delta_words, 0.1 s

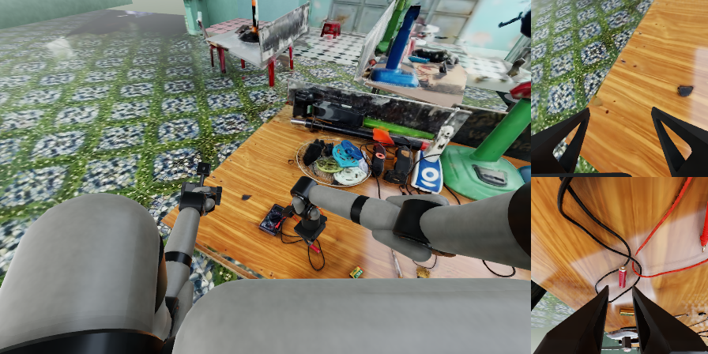R 162 687 360, 16 98 -14, 68 -1 74, 33. L -232 618 522, -15 66 74, 98 21 1, 89. Base. Camera 739, 0 72 70, 100 0 0

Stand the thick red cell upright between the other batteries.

R left 1 down 2 tipaway 0 close 4 L tipaway 0 B500500500
